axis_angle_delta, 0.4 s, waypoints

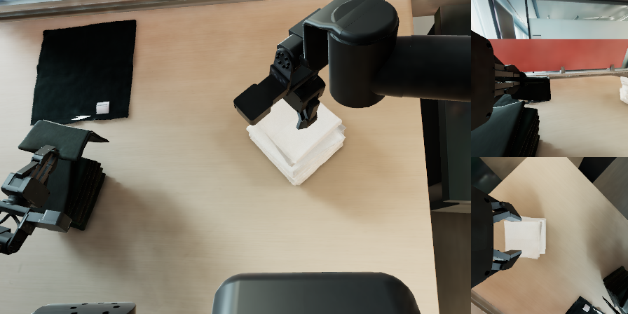R 403 16 233, -13 14 -98, 75 67 0, 65. L 337 565 186, 92 -20 -33, -32 7 -94, 10. Camera 153 7 923, 22 16 -96, 2 -99 -16

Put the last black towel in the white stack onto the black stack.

right position: 0.0 0.1 0.0; gripper: 6.6
left position: -1.1 5.0 -1.0; rotation: 0.03 -0.45 0.89 0.5; gripper: 0.0
